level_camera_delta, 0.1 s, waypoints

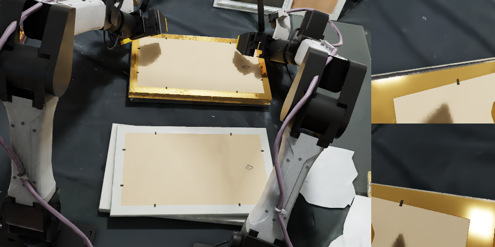R 266 668 666, -51 55 66, 85 43 29, 94. L -37 653 666, 51 71 49, 84 -53 -11, 94. Camera 730, 10 86 51, 99 -11 0

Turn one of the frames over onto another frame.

R467503493498494505500 L533501486500512492500
